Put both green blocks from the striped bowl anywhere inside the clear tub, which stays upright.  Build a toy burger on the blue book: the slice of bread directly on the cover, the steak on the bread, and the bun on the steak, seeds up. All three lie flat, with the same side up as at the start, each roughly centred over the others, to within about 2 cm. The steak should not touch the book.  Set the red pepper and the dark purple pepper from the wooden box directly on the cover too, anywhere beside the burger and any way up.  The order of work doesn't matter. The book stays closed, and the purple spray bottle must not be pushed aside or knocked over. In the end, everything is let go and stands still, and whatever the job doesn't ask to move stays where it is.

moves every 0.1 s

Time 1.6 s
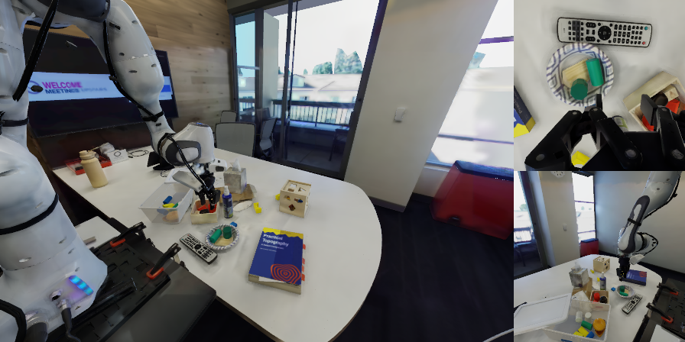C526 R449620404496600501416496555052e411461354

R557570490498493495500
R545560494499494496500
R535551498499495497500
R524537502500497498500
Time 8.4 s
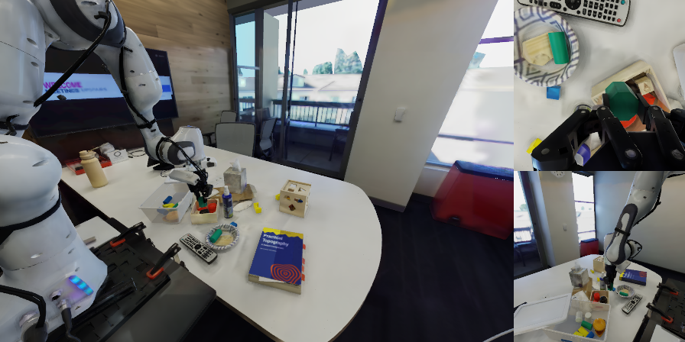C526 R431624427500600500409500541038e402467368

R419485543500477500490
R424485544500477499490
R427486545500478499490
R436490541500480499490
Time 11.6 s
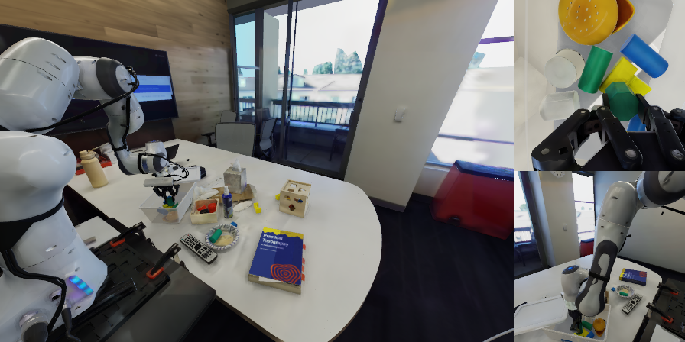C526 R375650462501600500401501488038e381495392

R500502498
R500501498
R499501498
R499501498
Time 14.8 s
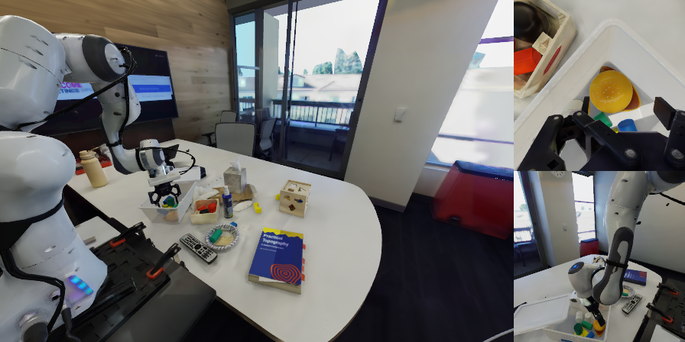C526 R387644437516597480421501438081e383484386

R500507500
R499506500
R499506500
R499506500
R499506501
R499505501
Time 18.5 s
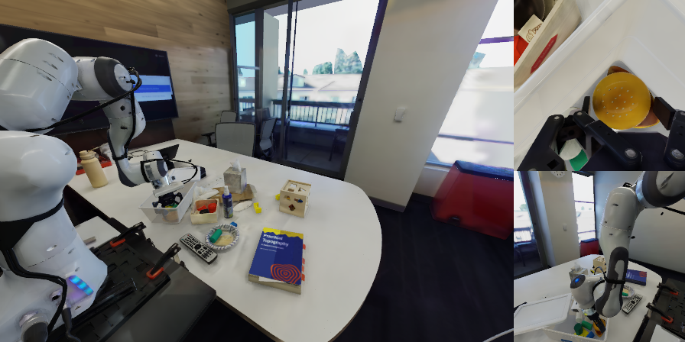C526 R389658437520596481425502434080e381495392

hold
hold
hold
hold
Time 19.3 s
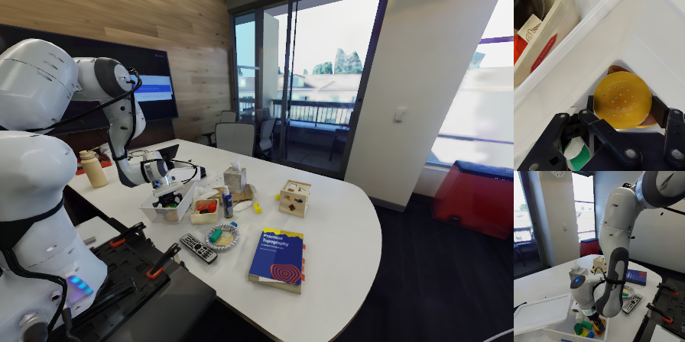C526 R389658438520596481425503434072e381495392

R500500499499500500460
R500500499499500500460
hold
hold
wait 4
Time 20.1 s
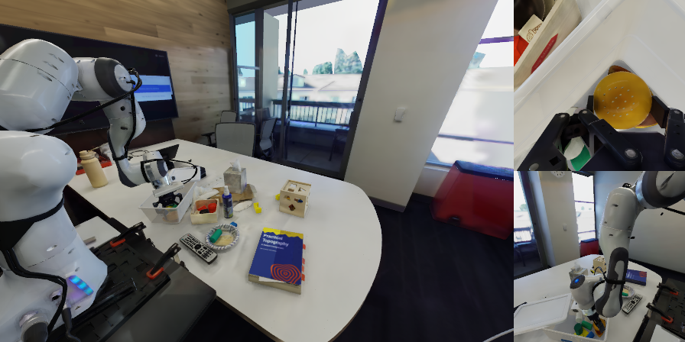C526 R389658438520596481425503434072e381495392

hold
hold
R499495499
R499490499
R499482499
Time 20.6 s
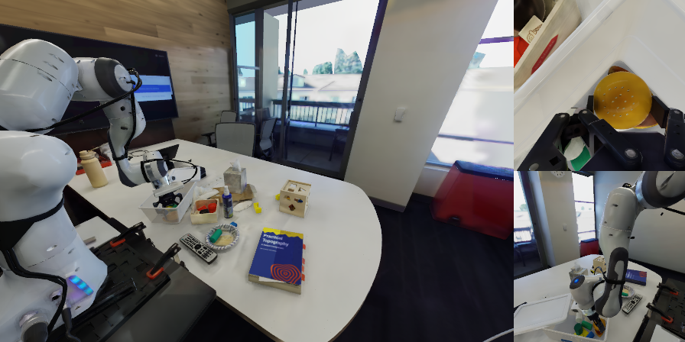C526 R389658438521596480424503435072e381495392

R499475499
R498459499
R498446497
R499434493
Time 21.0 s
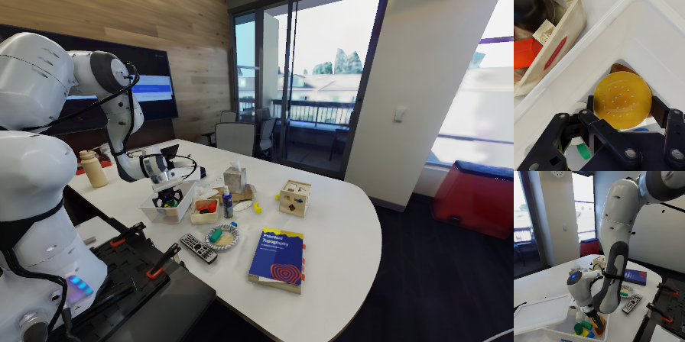C526 R389651440522596480424504435072e381490389

R500427489
R505429484
R509434480
R515444475500500503490
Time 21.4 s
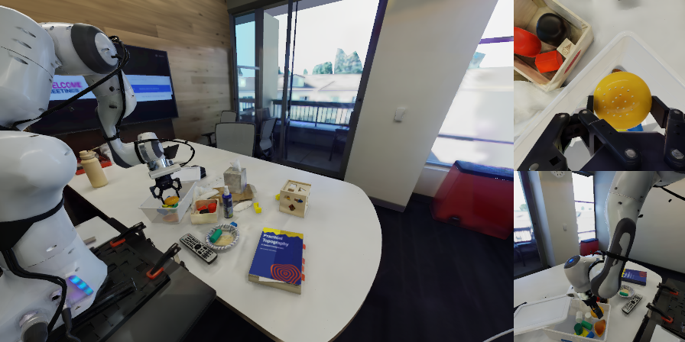C526 R391634440523595481425505434072e382478381

R520453472500500503490
R526463468500500503490
R531471467500500503490
R539480464
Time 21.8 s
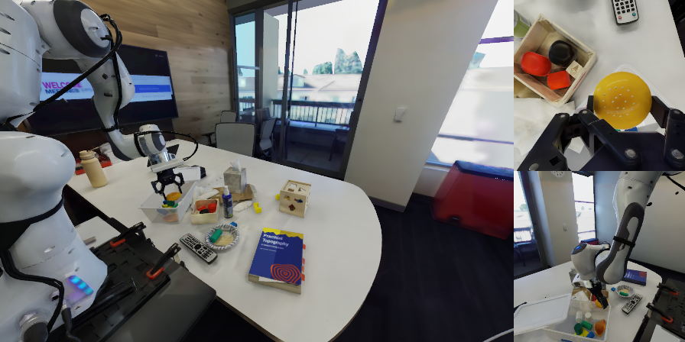C526 R397626435522595480424504435072e386471375

R545487462
R555496459502499502490
R562502456503499502490
R569506452503498502490
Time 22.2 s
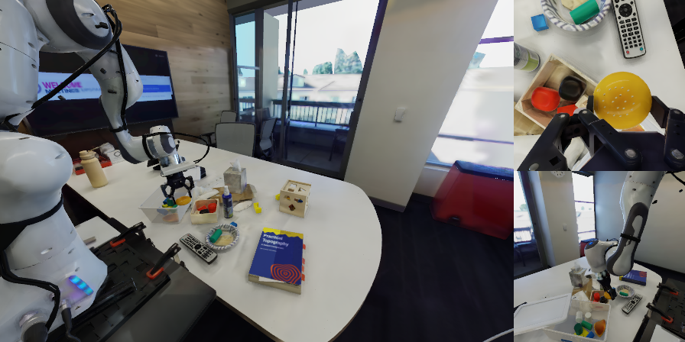C526 R416626423522595478424502436072e392468371

R573508450503498502490
R574509450503498503490
R574510451504498503490
R574512453504498502490
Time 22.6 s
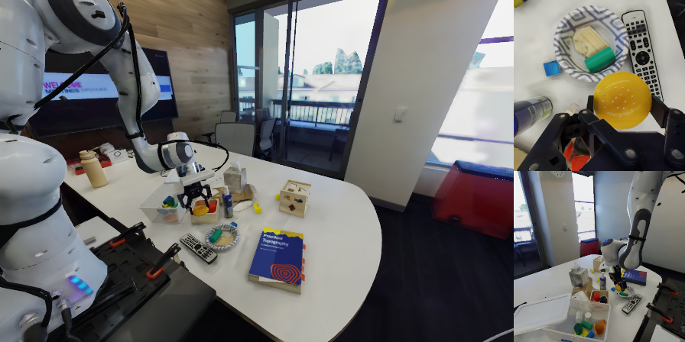C526 R440629408521595477424502436072e402468369

R573514453504498502490
R572515454503498502490
R572516455503498502490
R574517457503498501490
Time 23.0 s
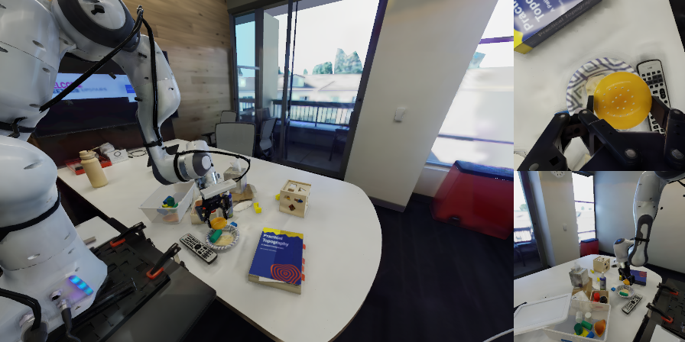C526 R463633393520595477423501436072e414471368

R577517460504498501490
R579518462504498500490
R580519462503498500490
R576521465503497500490
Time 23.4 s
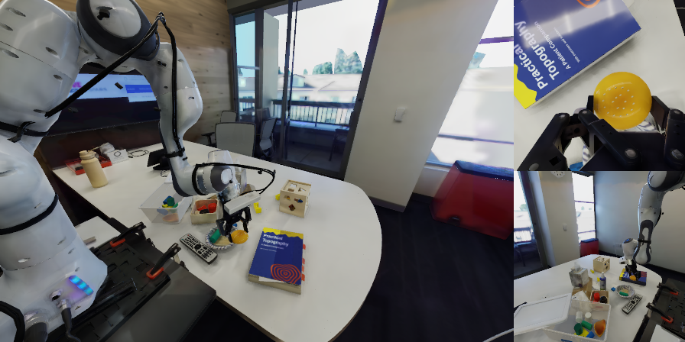C526 R486638378519595477423500436072e428477365

R572523468503497500490
R558525477504497500490
R548526484504497500490
R533523493504498500490
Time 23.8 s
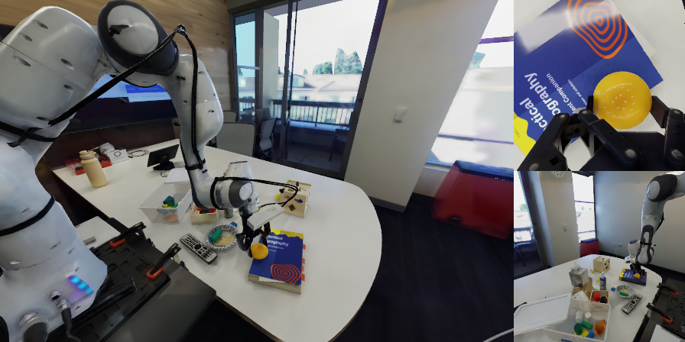C526 R503644367519595477423500436072e439485361

R522520500504498499490
R514516504504498499490
R510513506504497499490
R507510506504498500490
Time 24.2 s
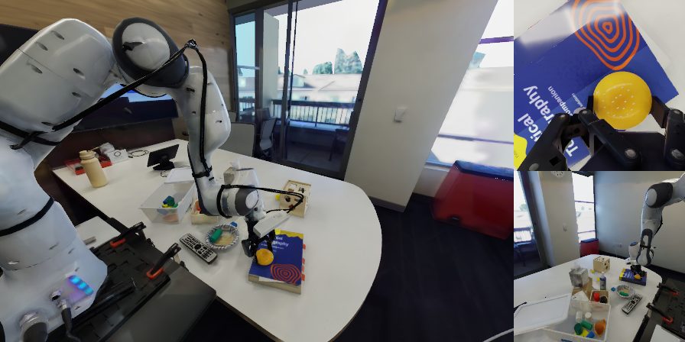C526 R507649366519595477423500436072e443490360

R506507505504498500490
R505504505504498500490
R504502504504498499490
R502502504504498500490
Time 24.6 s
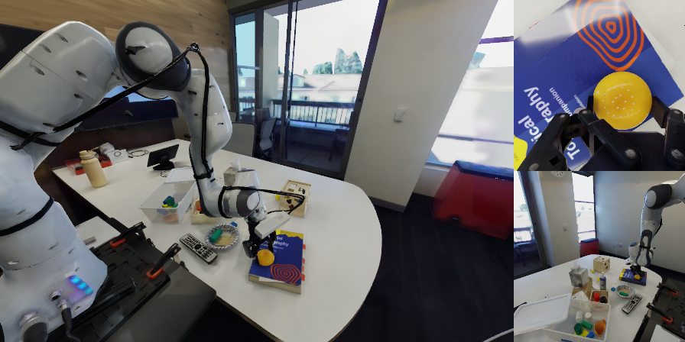C526 R508650366519596477424500435072e444491360

R502502504504499500490
R502502504504499500490
R501502504503499500490
R500502503
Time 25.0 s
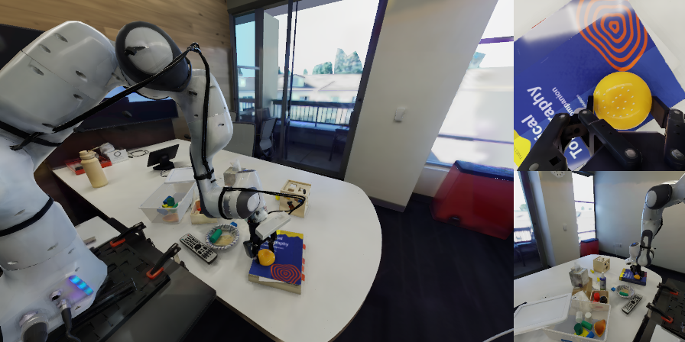C526 R509650367519596480424502435072e445491360

R499502502
R499502502
R498502502
R498502502500499500514
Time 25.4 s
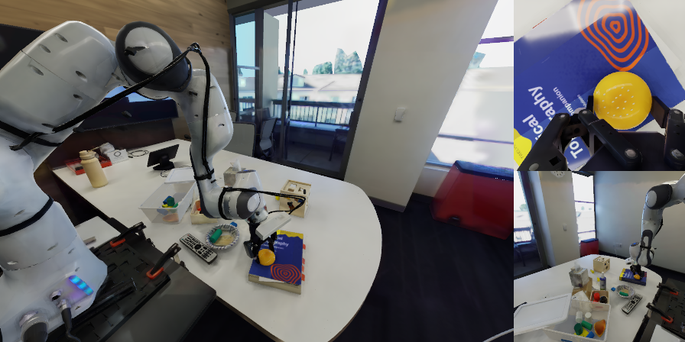C526 R509650367520596480424502435072e445492359

R498502501500499500510
R498502501500500500510
hold
R501498500
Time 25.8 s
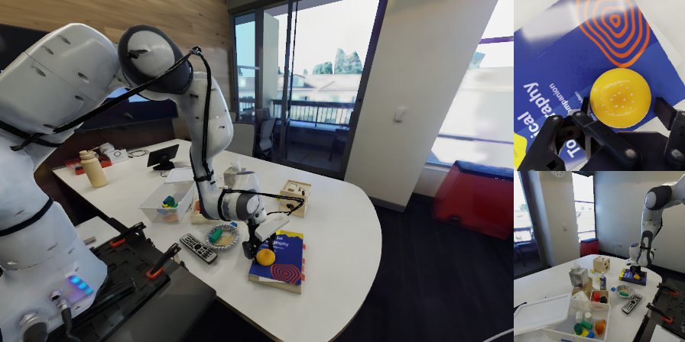C526 R508652368519596481425502434082e445493360

R503495500
R502495499
R501496499
R500496498
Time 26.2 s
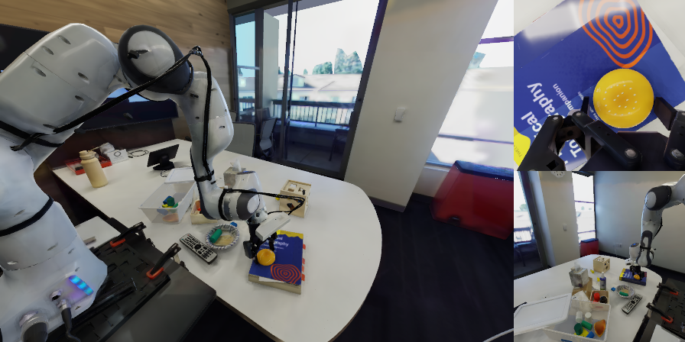C526 R509652368520596481425502434082e445493360

R500496498
R500496498
R499490498500500500500
R497483499
R489476503500496502500
R480470506500492503500
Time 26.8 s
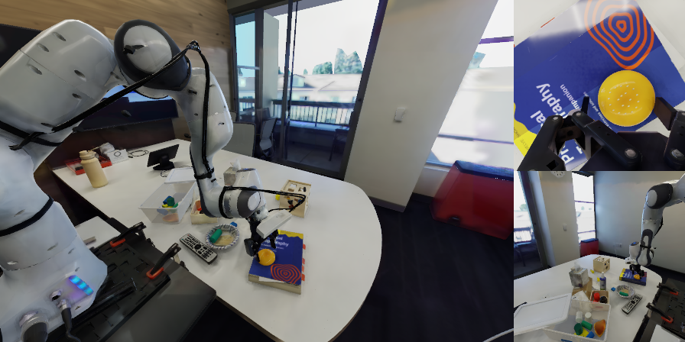C526 R510648369521596482425504434082e444490359

R463472515500485506500
R449476523500479508500
R433480533501470511500
R424482538501464512500
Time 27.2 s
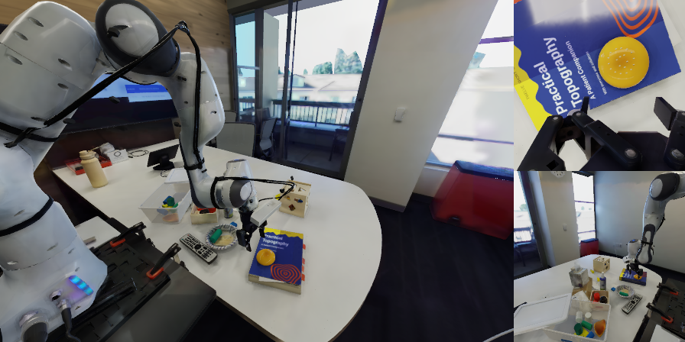C526 R498643378518598487441501419082e440483357

R420484540502460512500
R421485540503459511500
R429490535503464509485
R436495531503470507485
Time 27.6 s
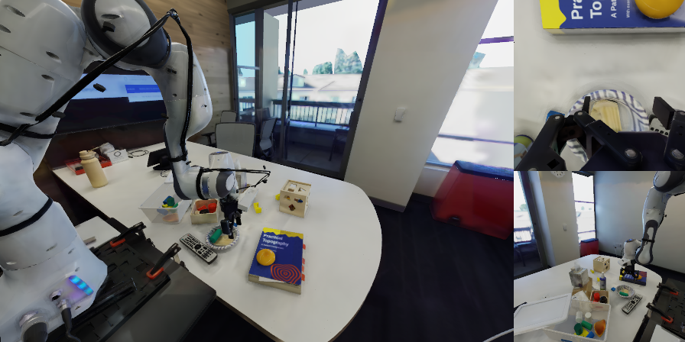C526 R476640392511599495474498403074e436478356

R450502523503478505487
R461507518503484503500
R474510511502490502500
R482512507502494501500
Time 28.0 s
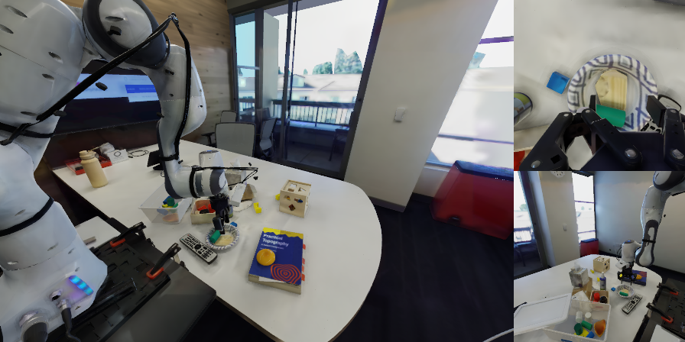C526 R466641397509600498488499401066e434477358

R490513503502496501500
R493513501
R495511501
R497508502
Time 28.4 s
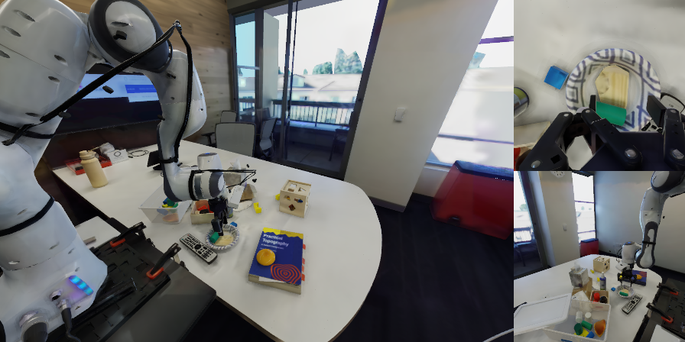C526 R464643397508600499490499400066e434479360

R498506503
R498505504
R498505504
R498505504
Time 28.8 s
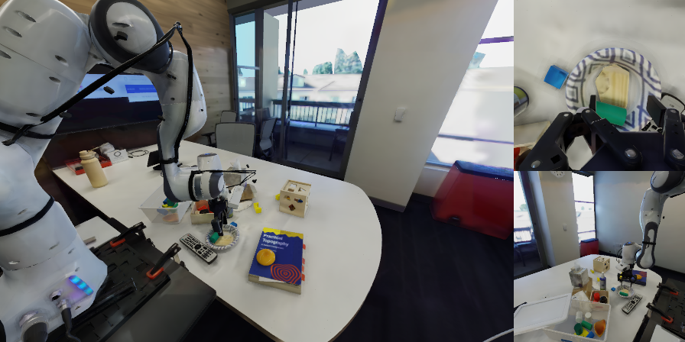C526 R464643397508600499491500400066e435479360

R498505503
R499504502
R500502502
hold
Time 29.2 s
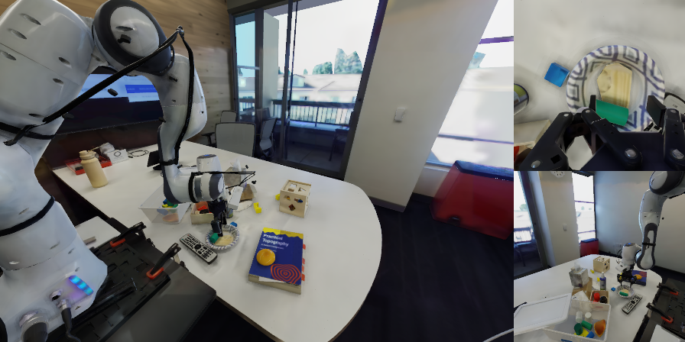C526 R463645398508600500492500400066e435480361

hold
hold
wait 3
R501507499499501500500
R503516500
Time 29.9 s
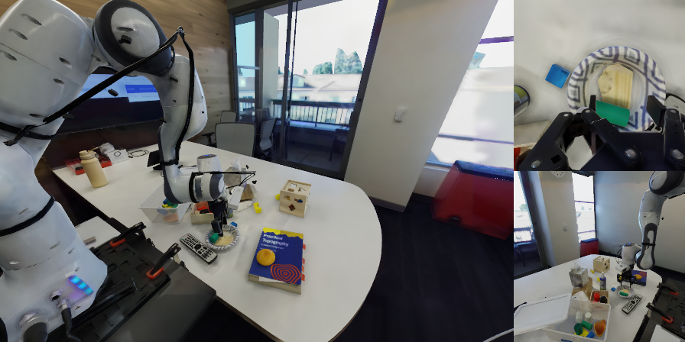C526 R463645398508600500491500400066e435481362

R504527500499502501500
R504536501500503501500
R503535502
R502531502
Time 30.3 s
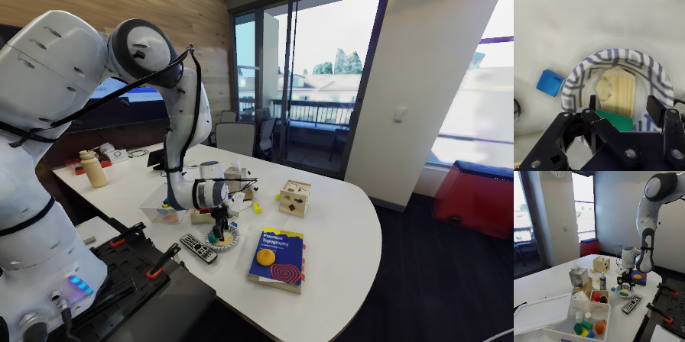C526 R464653397507600499489500401066e437487365

R502524503
R502517503
R502513503
R502512502
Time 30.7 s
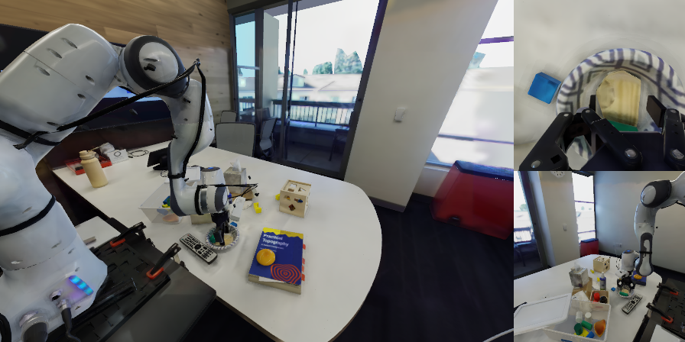C526 R464658398507600499489500401066e438492368

R502510502
R501510502
R501507502
R501505501
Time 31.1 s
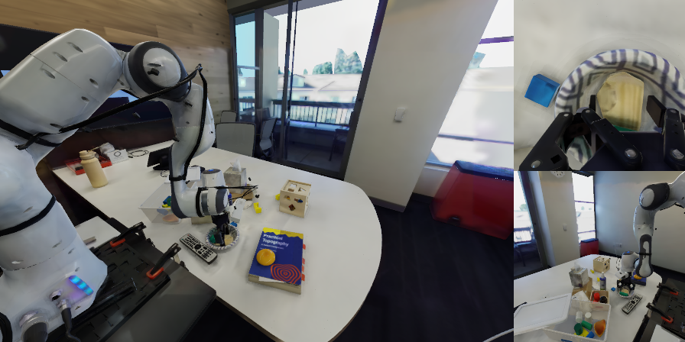C526 R464660398507600499489500401066e438494370

R501503501
R501502501
R501502501
hold
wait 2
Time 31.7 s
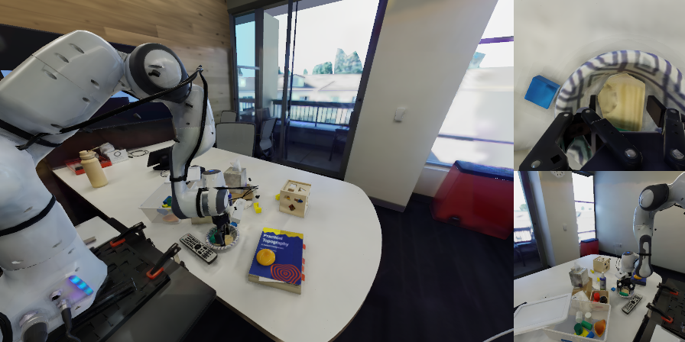C526 R465660398507600499489500401066e438495370

hold
hold
hold
hold
R500499500500500500460
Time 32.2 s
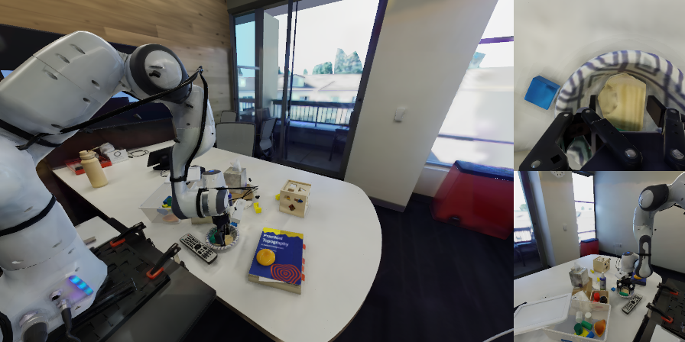C526 R465661398507600499488500401065e438495370

R499499500500500500460
R499499500500500500460
R499500499500500500460
R499500499500500500460
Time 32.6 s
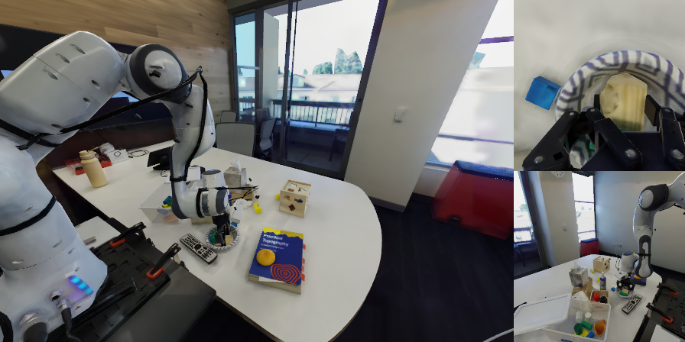C526 R465661398508600499488500401057e438495370

R499500499500499500460
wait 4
R500495498
R502490498
R503482497499500501490
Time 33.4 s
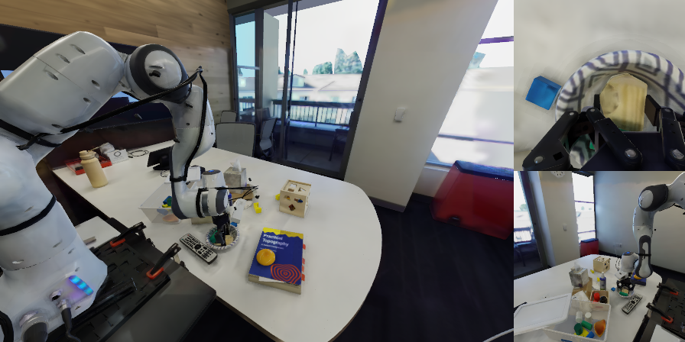C526 R465661399508600500488501401057e438495370

R505474496
R505460496499502501490
R505448495499504501490
R512447493499505500490
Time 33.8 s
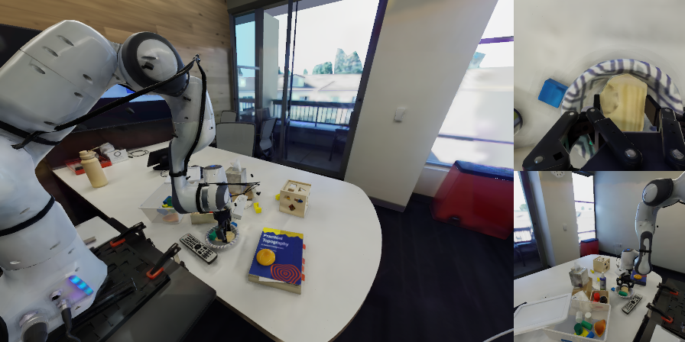C526 R467654399507600501486502401057e439490365

R519450491498505500490
R535464488498506500490
R548476486498507501490
R566486485498509501490
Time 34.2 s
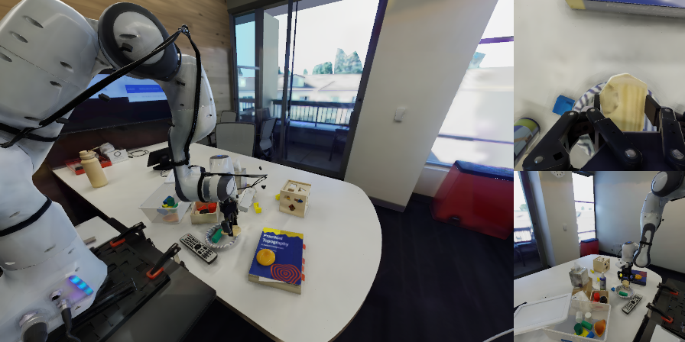C526 R475645398508600500480502402057e440482357

R581493487498511501490
R588498490499511501490
R588504494499511501490
R576512497500508502490
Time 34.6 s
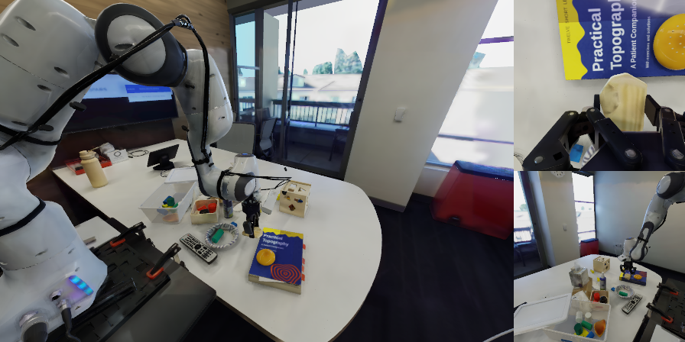C526 R501642392509600498467501405057e449486347

R564516500500506502490
R546518502500504502490
R534517503499502502490
R523514504
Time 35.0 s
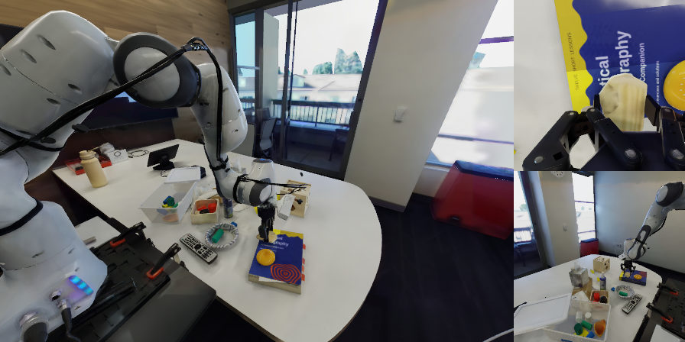C526 R513647391509600498464501407057e454493344

R517512504
R512508503
R510506502
R508503501
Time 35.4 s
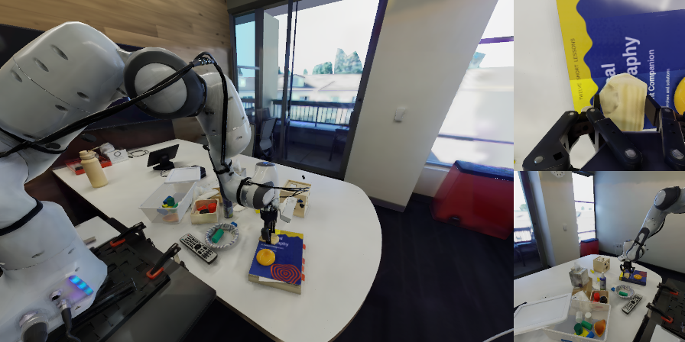C526 R516651392508600498464501407057e456498345

R507500500
R506500500
R505500499
R505500499
R505500499
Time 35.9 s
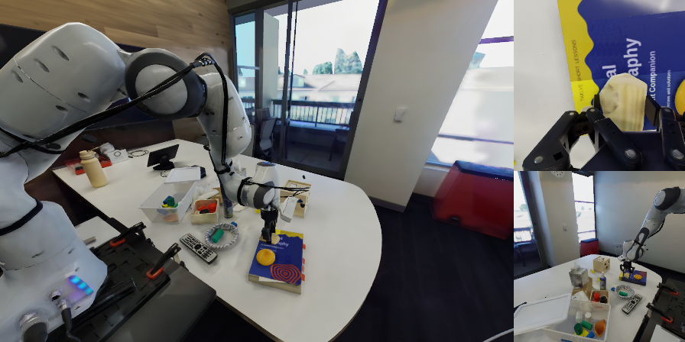C526 R516651392508600497464501407057e456498345

R505500500
R504500499
R502500499
hold
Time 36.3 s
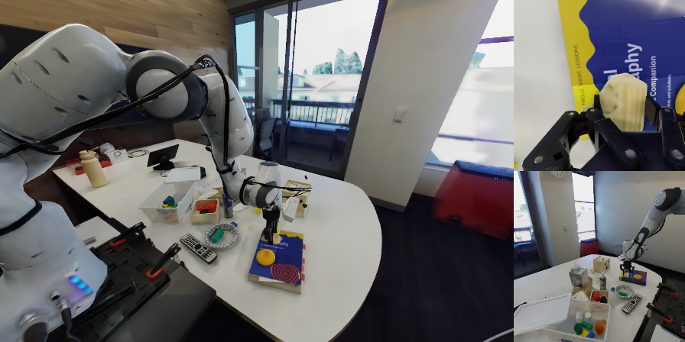C526 R518650392507600497463500407057e457499344

hold
hold
hold
R499500500500500500528
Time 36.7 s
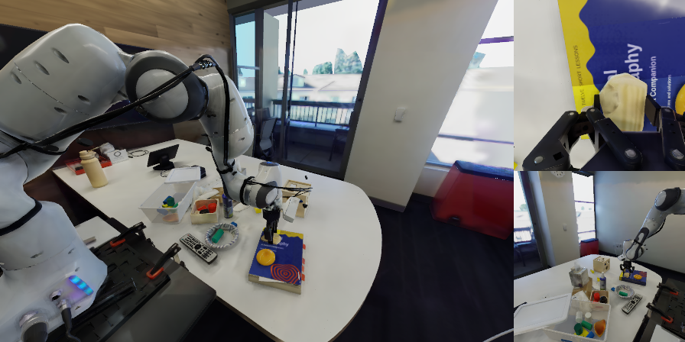C526 R518650392507600497463500407057e457499344

R499500500500500500528
R499500500500500500528
R499499500500500500521
R501498501500500500513
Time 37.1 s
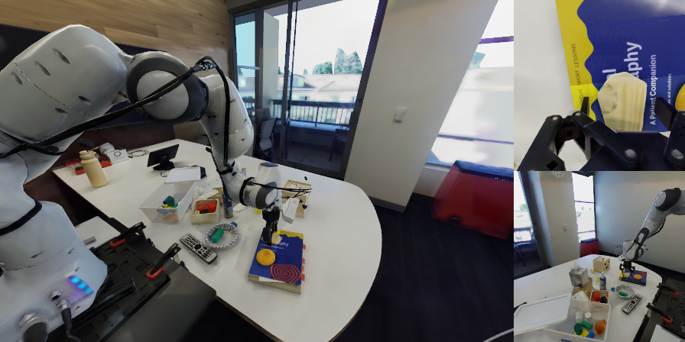C526 R517651392506600497463499407084e457499344

R501497501
R501497501
R501497501
R501498500
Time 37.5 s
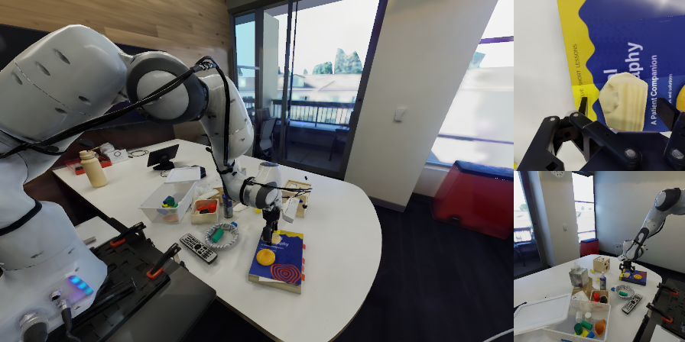C526 R518651392506600497463500407086e457499344

R500498500
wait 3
R499491499
R499483499
R495470501500501500500
R489458501500502500500
